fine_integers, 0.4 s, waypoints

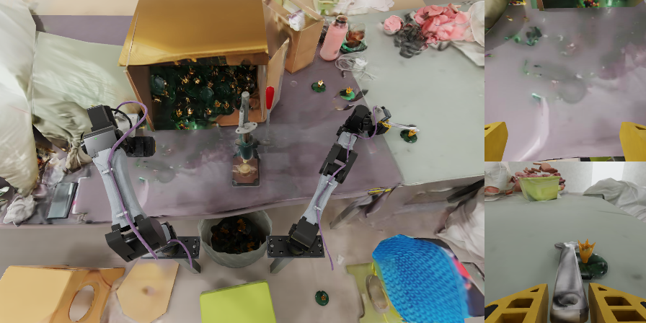R 527 -701 69, 7 -100 -4, -100 -7 0, 24. L 269 312 285, 52 0 -85, 0 -100 0, 75. Camera -192 -19 1002, 49 -2 -87, -1 -100 1
52739,-70071,6936,12909,-12028,12431,2392,26911,31224,28545,-30214,-66,-8487,7507

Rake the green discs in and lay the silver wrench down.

49069,-70956,6508,11682,-12869,10906,0,26912,31223,28547,-30214,-65,-8489,7526
